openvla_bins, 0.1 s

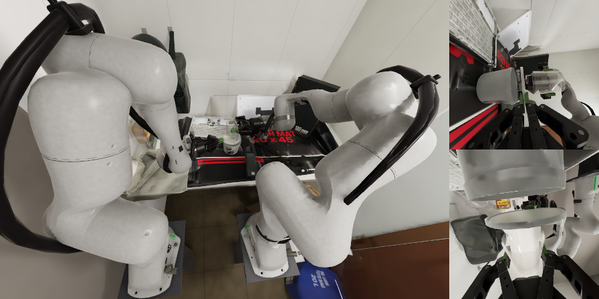R 35 -127 784, -98 12 -17, 19 76 -62, 65. L -18 -53 816, 85 -34 40, 9 -65 -75, 6. Camera 719, 5 -64 -77

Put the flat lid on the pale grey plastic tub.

128 128 128 128 128 128 72 129 128 128 128 128 128 0
